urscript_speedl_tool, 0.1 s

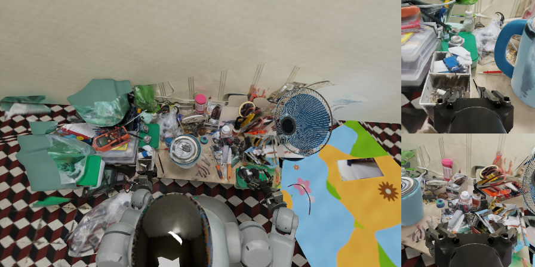R 293 1092 235, -21 58 79, 96 -1 27, 97. L -296 1271 325, -4 65 76, 100 0 5, 33. Camera 1368, 1 92 39, 100 -1 0

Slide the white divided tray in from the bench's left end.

speedl(in_tool([0.000, 0.000, 0.000, 0.00, 0.00, 0.00]), a=5) # right
rq_move(0) # right
speedl(in_tool([-0.004, -0.002, 0.004, 0.00, 0.00, 0.00]), a=5) # left
rq_move(172) # left
